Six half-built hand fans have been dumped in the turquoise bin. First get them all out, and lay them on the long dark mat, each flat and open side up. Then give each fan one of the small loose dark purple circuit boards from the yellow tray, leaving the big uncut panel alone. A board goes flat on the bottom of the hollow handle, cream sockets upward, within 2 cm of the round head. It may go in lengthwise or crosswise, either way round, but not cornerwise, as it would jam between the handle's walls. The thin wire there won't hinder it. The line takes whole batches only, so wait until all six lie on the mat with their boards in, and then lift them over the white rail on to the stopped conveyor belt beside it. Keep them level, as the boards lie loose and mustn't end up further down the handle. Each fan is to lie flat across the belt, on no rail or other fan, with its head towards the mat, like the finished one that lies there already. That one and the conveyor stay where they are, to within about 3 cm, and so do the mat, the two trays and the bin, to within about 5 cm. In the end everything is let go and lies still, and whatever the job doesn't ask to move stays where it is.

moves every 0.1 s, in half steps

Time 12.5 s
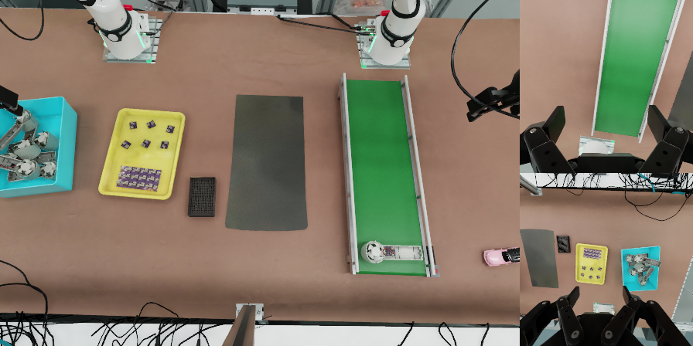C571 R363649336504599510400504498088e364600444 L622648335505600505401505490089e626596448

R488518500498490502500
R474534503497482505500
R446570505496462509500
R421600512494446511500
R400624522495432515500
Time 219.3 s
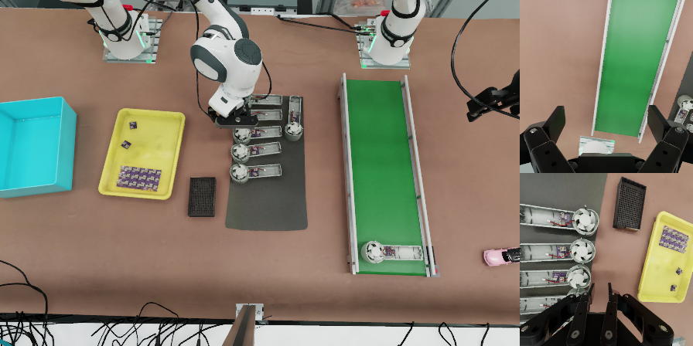C571 R470739376477597496403477489031e402613439 L622648335505600505401505490088e626596448

R304506551510490480515
R310502548508492478514
R313498543508492478500
R316498537506492478500
R317496532504492477500
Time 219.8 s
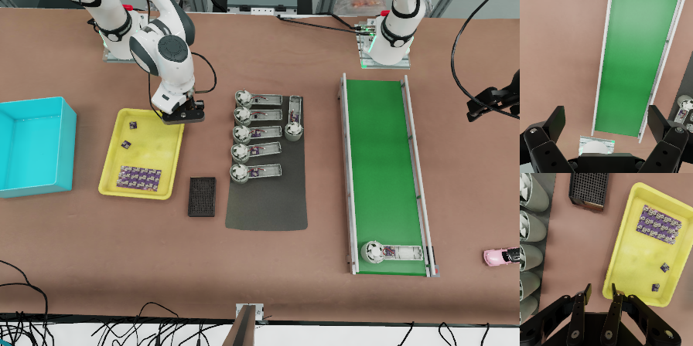C571 R431742383488599499402488482046e381599452 L622648335505600505401505490088e626596448

R320496528502492477500
R322498525502492477500
R329502522500494480500
R338508516500496482500
R363512509499498486500
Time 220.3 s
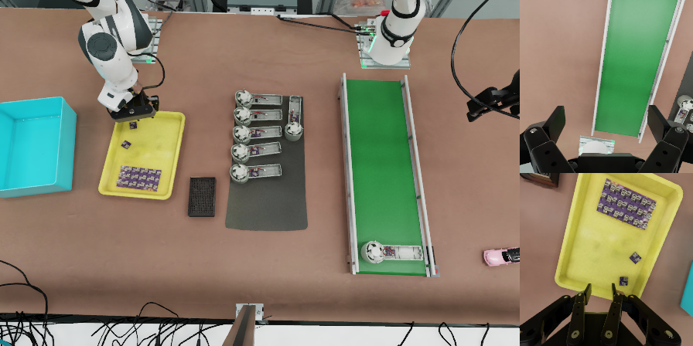C571 R396745388496600501403497478046e370594463 L622648335505600505401505490088e626596448

R387514504498498490500
R422510497498500492500
R446506494498500492500
R471500489497498495500
R487496486497498495500
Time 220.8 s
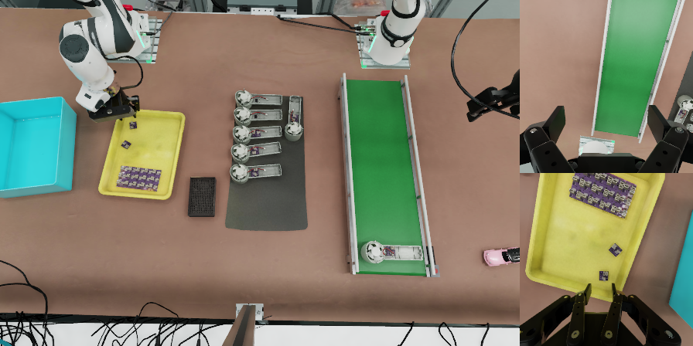C571 R382748390498600502402498478046e366594464 L622648335505600505401505490088e626596448

R495494487497498495500
R497492486
R497492486
R497492486
R497492486
R497492486
R498492488
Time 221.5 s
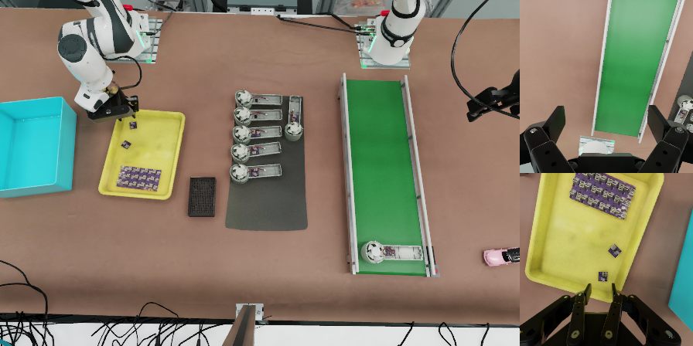C571 R382748389499600501403499477046e366594464 L622648335505600505401505490088e626596448

R500494490
R503494493
R505496495
R505498497
R506498499
R506498499
R506498499
R506498499
R506498499
R506500499
R506500499
R504500499
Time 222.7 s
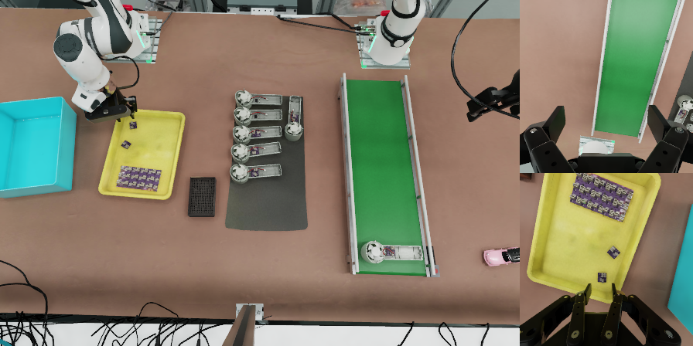C571 R381747388500600500403500477046e366594464 L622648335505600505401505490088e626596448

R504500499
R504500499
R504500499
R504500499
R504520499
R504542499500502500500
R504562499
R500580502502504502500
R499580504
R499570504
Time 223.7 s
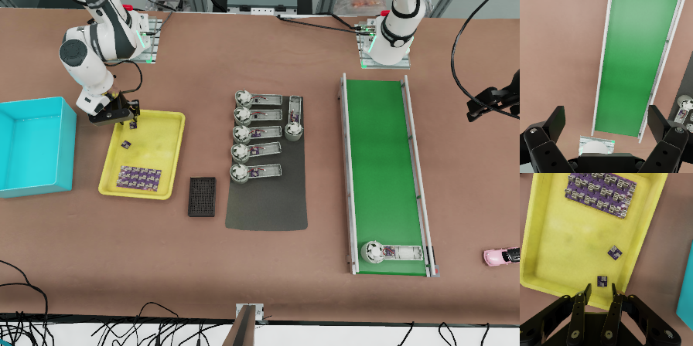C571 R382753388501600499402501479046e368595459 L622648335505600505401505490088e626596448

R500556500
R503544495
R505532493
R504524491
R505520493
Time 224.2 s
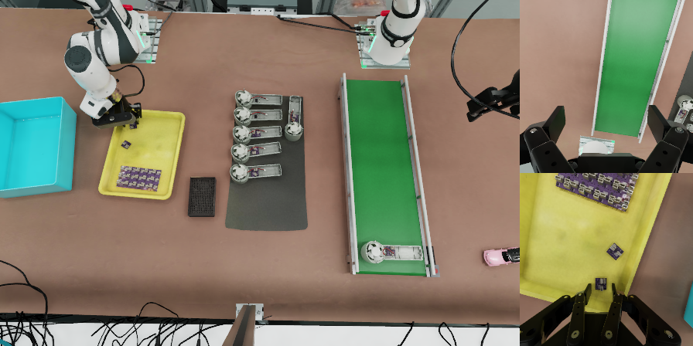C571 R381758389501600500402501480046e370597452 L622648335505600505401505490088e626596448

R505518493
R505518495
R505518495
R505520495
R505518495
R504516497
R504512497
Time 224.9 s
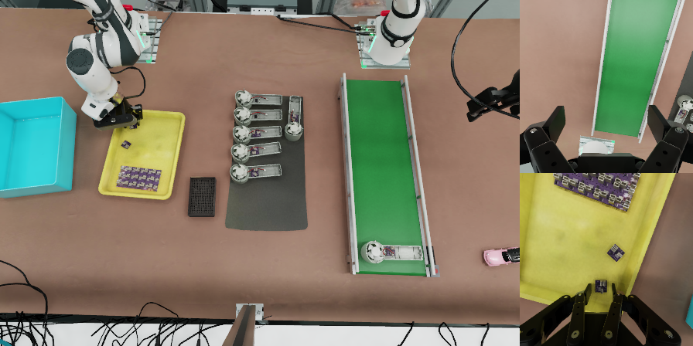C571 R382760388500600500402500479046e370598450 L622648335505600505401505490088e626596448

R504508497
R504504497
R504504499
R502504500
R502504500
R502504500
R502504500
R502504500
R502504500
R502504500
R502504500
hold
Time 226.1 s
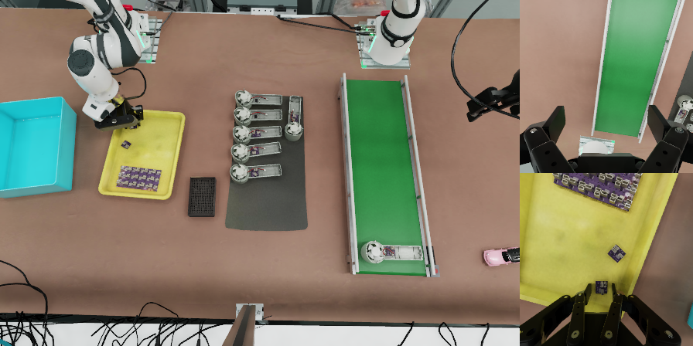C571 R382760388500600501402500479046e371598449 L622648335505600505401505490088e626596448

hold
hold
hold
hold
R498498500500500500460
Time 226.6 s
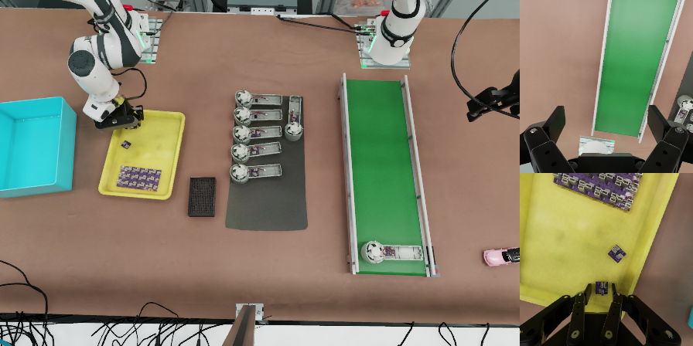C571 R382761388500600501402500479046e371598449 L622648335505600505401505490088e626596448

R498498500500500500460
R498498500500500500460
R498498500500500500474
R498498500500500500475
R498498500500500500475
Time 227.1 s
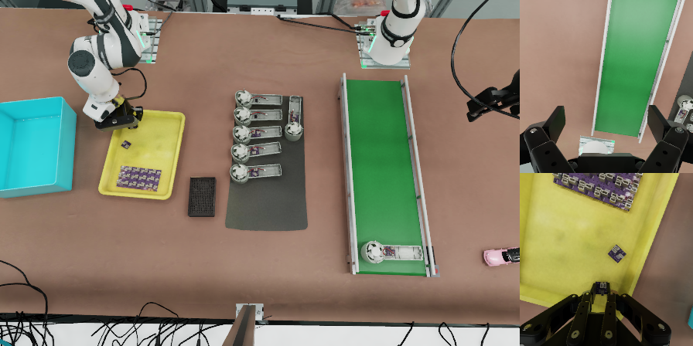C571 R382761388500600501402500479025e371598450 L622648335505600505401505490088e626596448

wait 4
R498476500
R498454500
R517410503
R534372506501502504490
R586376511498506509490
R632398517497510515490
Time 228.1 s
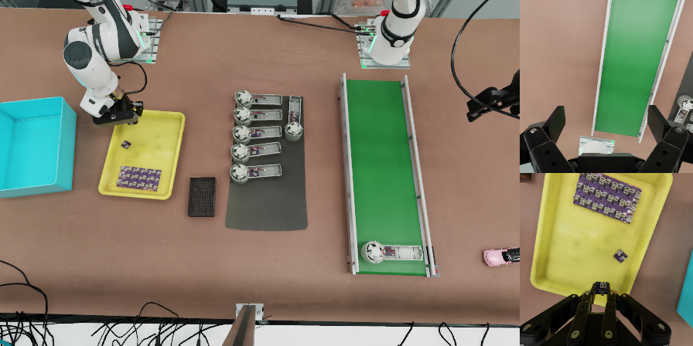C571 R389747387500600501402500480025e369595460 L622648335505600505401505490088e626596448

R666434524496510519490
R680466525498510523490
R679486517499512525490
R675494508499514525490
R673500498499514525490
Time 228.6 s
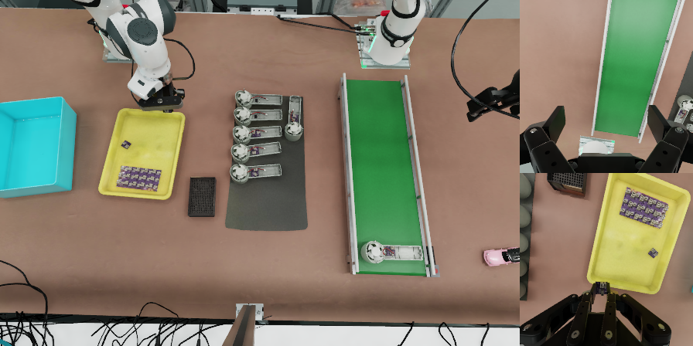C571 R420739392491600499402491485025e374594465 L622648335505600505401505490088e626596448

R676504494499514525490
R678504491499514525490
R680504491497516527490
R681504488497514525490
R683504486495514525490
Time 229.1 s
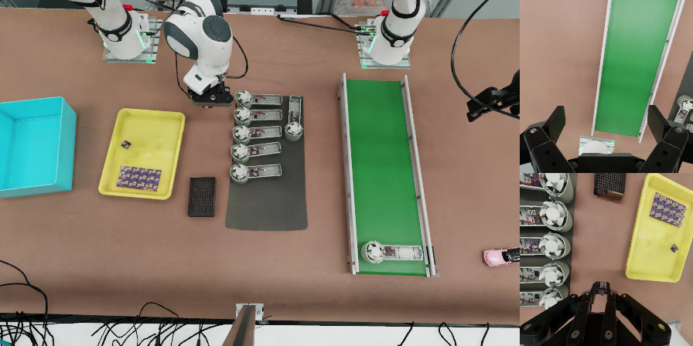C571 R458737396479598501403479492025e391603450 L622648335505600505401505490088e626596448

R682508482494510520490
R682510480493510518490
R671514478493508514490
R663514478492506512490
R624532475492506510490
